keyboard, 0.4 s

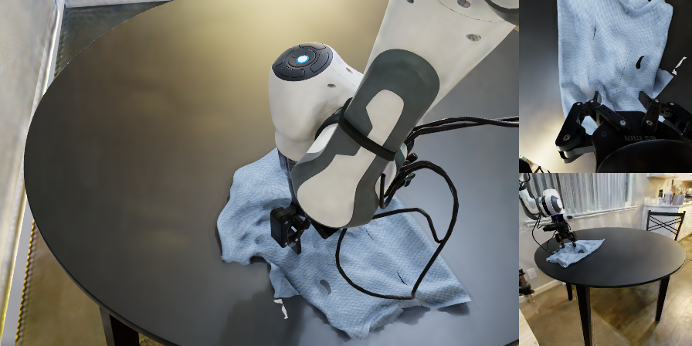R 90 774 696, 13 98 13, -81 18 -56, 88. Camera 806, 0 68 73, 100 0 0

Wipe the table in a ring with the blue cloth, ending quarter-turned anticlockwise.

> d89 f1 w16 q3
